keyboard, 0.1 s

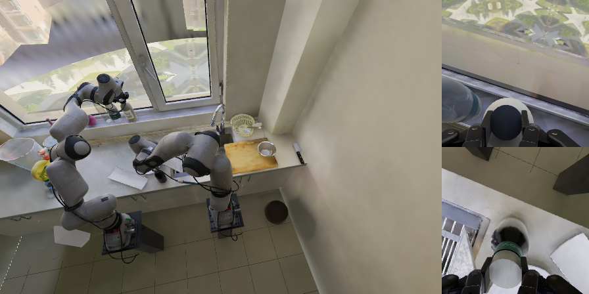R -465 1128 593, 2 100 1, -84 2 -54, 37. L -763 944 1084, -21 87 44, 88 -3 47, 37. Camera 1322, 0 82 57, 100 0 0

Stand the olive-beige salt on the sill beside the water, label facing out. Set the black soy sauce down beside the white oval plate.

R> x37 L> x37
